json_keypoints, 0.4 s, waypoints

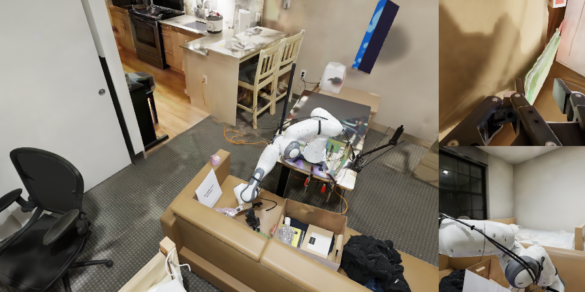R 609 -185 25, 39 66 -64, 15 64 75, 38. Camera 1578 46 1680, -65 -36 -66, -48 87 0
{"arm": {"points": [562.2, -264.9, 101.3, 604.4, -204.0, 2.5, 613.2, -166.6, 46.6]}}

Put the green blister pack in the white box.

{"arm": {"points": [562.3, -266.4, 98.3, 604.6, -206.1, -0.9, 613.9, -168.8, 43.0]}}
